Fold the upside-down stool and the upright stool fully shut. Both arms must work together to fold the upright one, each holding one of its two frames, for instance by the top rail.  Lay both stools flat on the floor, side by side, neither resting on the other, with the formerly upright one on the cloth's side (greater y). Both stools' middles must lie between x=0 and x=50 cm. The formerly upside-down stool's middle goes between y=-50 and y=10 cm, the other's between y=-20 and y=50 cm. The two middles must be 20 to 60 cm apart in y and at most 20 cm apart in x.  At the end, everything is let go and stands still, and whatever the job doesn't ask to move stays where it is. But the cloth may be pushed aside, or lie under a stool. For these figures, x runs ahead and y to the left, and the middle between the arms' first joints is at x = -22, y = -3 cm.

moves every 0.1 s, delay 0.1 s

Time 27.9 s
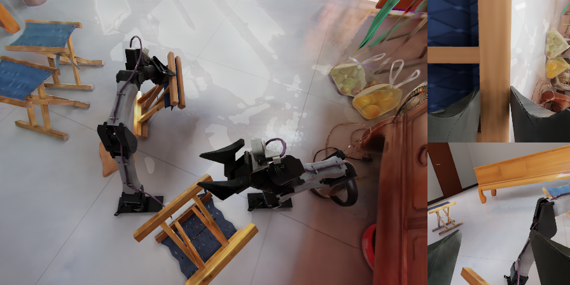C563 R493619289413452512504517598081 L455679430552549570563423508031

R478543469523506485500 L496547495502503520490
R478544464524506486500 L493554497501503522490
R479543466523506487500 L490551498500502521490
R481545465524506487500 L489553498500502522490
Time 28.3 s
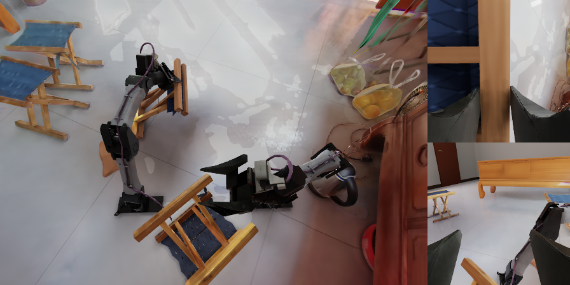C563 R493620280412453504504502600081 L459688429547554570572431505032

R483547461526506487500 L491553499500502522490
R484545464524505487500 L493548499500502520490
R487545463526506488500 L496550498499503520490
R490545461527505490500 L498554499499503520490
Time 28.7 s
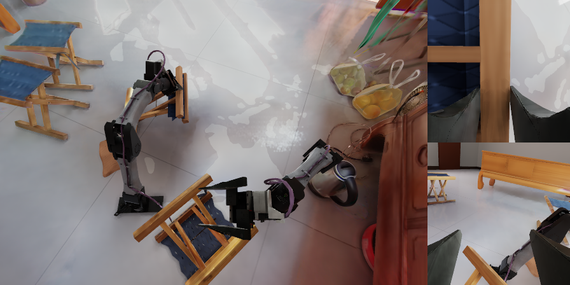C563 R493625268409458496503483599081 L459699429536561570583444506032

R490544463525505490500 L497554500499504519490
R491548462527505490500 L496559499498504520490
R494548461528505491500 L496563499498504521490
R494547463526505492500 L495559498497504520490
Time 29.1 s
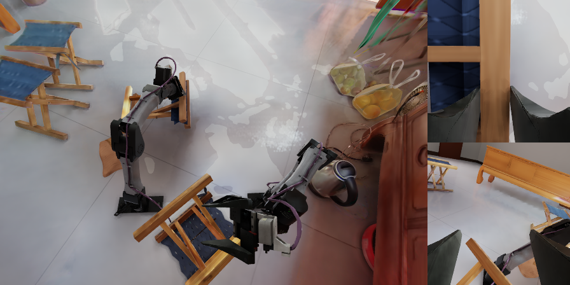C563 R495628258409461488502466594081 L462709429527565571590456506032

R496549463528505492500 L495561497497504520490
R498550461529505493500 L496561497497504520490
R499549464528505493500 L495556497497504519490
R501552463530505494500 L495555496496504518490
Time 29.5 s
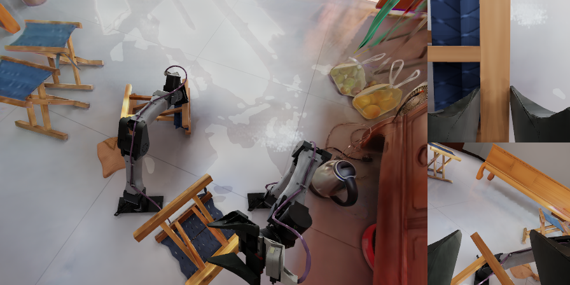C563 R498632248408465481502450586081 L464723430517569571595471506032

R504554461531505495500 L495554495497504518490
R502550467528505495500 L493546494497504515490
R503553468531505495500 L493543493496504514490
R507555468532506496500 L493538494496504512490
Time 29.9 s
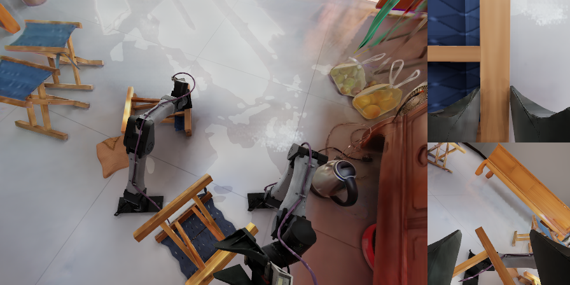C563 R502638238408470475502434575081 L466733430509570571598482506032

R504550473527505497500 L492532494496504510490
R505555473530506497500 L491527494497504509490
R508557473532506497500 L490521494497504507490
R511562472535507498500 L490519494497504506490
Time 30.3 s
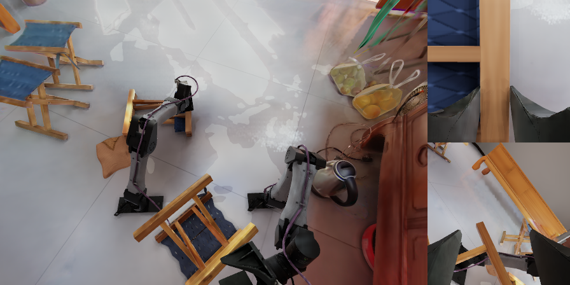C563 R507646231407475472504419559081 L467737430506571570599487506032

R510566474538508499500 L490519494497504506490
R508568481539510499500 L490519494497504506490
R507568487539510499500 L491517495497504505490
R504566494537511499500 L493513496497503504490
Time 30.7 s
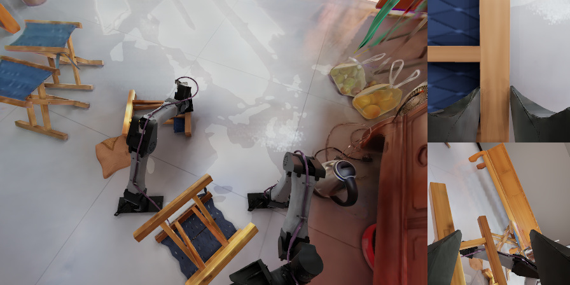C563 R512657224406482470507406535081 L466738429505571570599488505032

R501562499534511499500 L493512496497503504490
R500556501530510499500 L493512496497503504490
R499550503526509498500 L493512496497503504490
R498546503522508498500 L494512496497502504490
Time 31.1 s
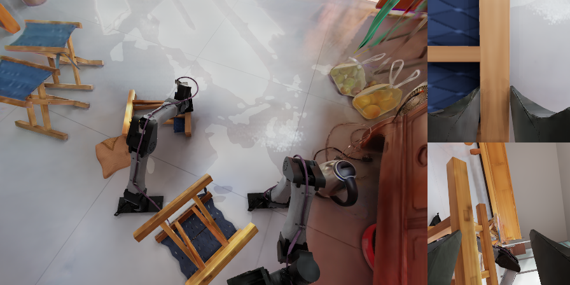C563 R512666225404487474509402515081 L466738429505571570599489504032

R497543504519507498500 L494512496497502503490
R497542503518506498500 L493512496497502503490
R497540503518506498500 L493512496497502503490
R497539502517506498500 L494512496497502503490
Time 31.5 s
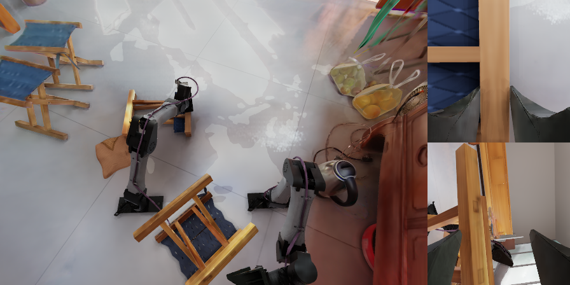C563 R512670227403490478509401505081 L466738429505571570599489504032

R497539503517506498500 L493512496497502503490
R497539503517505498500 L494512496497502503490
R497536502515504498500 L494512496497502503490
R497532501513503498500 L494512495497502503490
